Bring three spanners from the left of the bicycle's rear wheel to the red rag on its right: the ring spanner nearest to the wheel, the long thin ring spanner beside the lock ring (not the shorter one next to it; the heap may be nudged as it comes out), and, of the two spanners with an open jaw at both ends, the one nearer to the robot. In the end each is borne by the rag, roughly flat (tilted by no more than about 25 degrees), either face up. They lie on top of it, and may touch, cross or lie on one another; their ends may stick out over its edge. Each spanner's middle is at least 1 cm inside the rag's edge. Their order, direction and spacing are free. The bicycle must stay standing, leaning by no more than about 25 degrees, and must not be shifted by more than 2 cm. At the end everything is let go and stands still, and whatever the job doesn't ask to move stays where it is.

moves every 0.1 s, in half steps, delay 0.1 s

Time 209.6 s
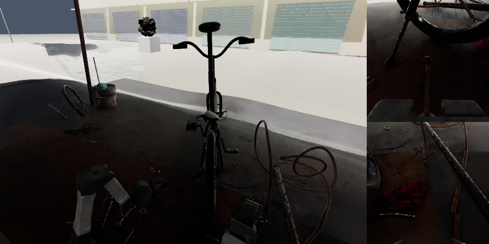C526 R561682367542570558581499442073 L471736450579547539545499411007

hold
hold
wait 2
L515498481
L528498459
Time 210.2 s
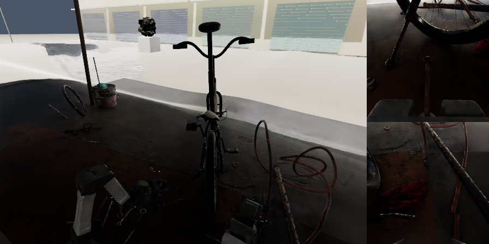C526 R561682367542570558581499442073 L471736450579547540545499411007

L543496438
L543494430500496500494
L533498441500492500494
L528502445500490500494
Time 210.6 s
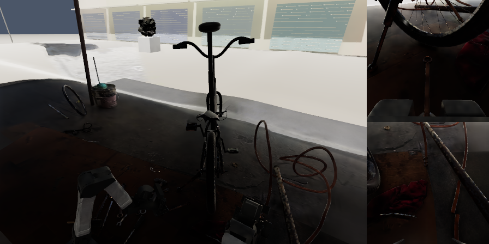C526 R561682367542570558581499442073 L480734439581545537542499409007

L526506445500490502494
L529506437500490502494
L518506459500490502494
L520504463500490502494
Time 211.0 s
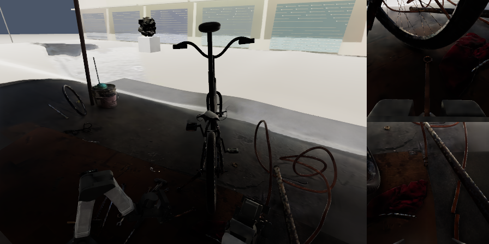C526 R561682367542570558581499442073 L487734428582545537542499409007

L528502459500490502494
L538502448500490502494
L526510459500492504494
L522518461500490506494
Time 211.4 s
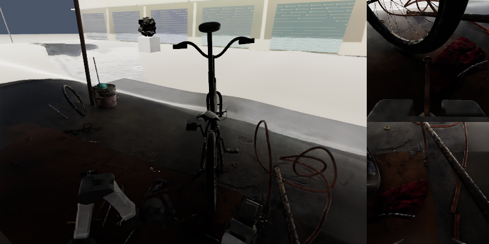C526 R561682367542570558581499442073 L494730419583542538542499409007

L520526457500490508494
L528528447500490510494
L518530459500494510494
L524528465500492508494
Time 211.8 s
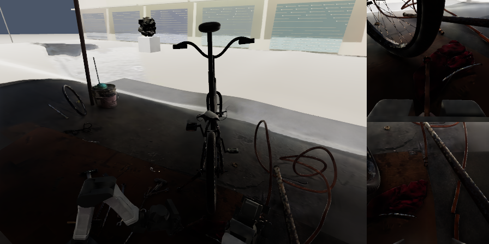C526 R561682367542570558581499442073 L500729410582541539543499410007

L532530463500490508494
L542530456502490508494
L528530463500494508494
L533532477502494508494
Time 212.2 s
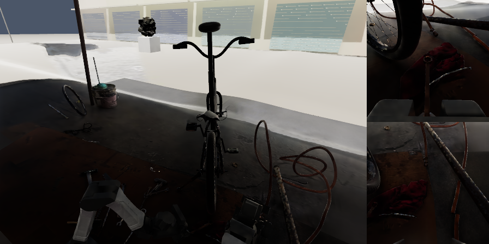C526 R561682367542570558581499442073 L508728401582541539544498410007

L547534488502492508494
L563536487502492508494
L568536491502494508494
L572536501502496508494
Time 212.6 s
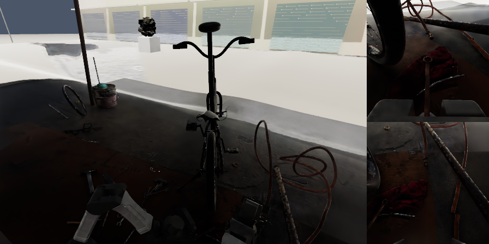C526 R561682367542570558581499442073 L518728398582540541545498411007

L571538515502496508494
L541540518502496510494
L539542524502496510494
L549546534502496510494
